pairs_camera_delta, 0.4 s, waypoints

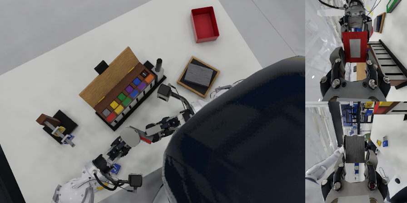R -13 97 836, -94 35 -7, 0 20 98, 57. L -52 97 835, 72 -68 14, 0 20 98, 58. Camera 1023, 0 -19 -98

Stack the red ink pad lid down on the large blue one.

R: position x=+0 y=-1 z=+1 rotation rx=+0.0 ry=+0.2 rz=+0.2 grip=-41 | L: position x=+0 y=+0 z=+0 rotation rx=+0.2 ry=+0.1 rz=+0.1 grip=+17
